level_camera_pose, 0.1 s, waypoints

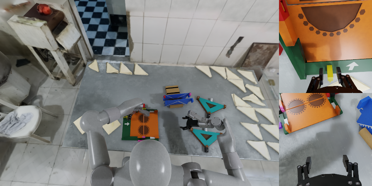R 335 1096 348, -66 70 26, 36 0 93, 71. L -97 1198 433, -29 96 1, -2 0 -100, 31. Camera 1227, 0 87 49, 100 0 0
R584774337434570526536500593071 L476799358471596501498500400031

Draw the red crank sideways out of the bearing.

L476800358471596501498500400032
